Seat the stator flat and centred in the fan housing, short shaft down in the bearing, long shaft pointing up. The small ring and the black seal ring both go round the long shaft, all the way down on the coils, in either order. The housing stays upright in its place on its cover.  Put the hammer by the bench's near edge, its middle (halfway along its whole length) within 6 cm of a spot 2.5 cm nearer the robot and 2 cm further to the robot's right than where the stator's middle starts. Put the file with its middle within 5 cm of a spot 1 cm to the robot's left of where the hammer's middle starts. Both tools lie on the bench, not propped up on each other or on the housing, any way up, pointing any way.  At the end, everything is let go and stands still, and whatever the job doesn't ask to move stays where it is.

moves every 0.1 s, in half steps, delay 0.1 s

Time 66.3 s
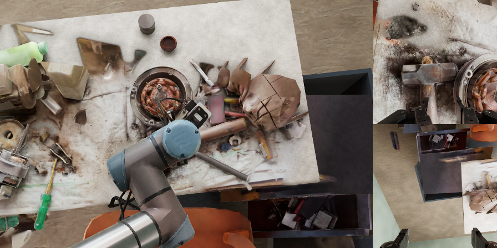C579 R626709268503588548400500506088 L493796298492598519473479594041

L496522479
L497510490
L498506496
hold
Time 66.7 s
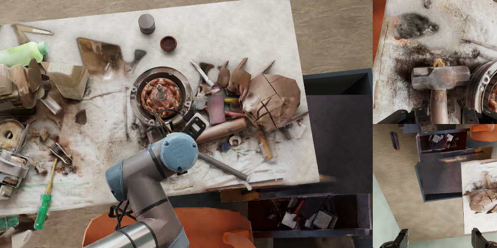C579 R626709268503588548400500506088 L493800294493598520471479593041

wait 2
L498510502
L498516502
L498518502
L498522504
L498524504
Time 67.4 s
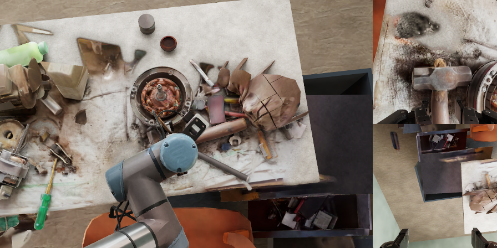C579 R626709268503588548400500506088 L493801294494598520470479593041

L496524503
L496524503
L496522503
L496520503
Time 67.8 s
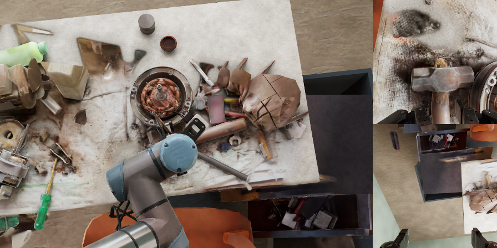C579 R626709268503588548400500506088 L493804294494598520470479593041

L496520503
L498516504
L498514504
L498514504
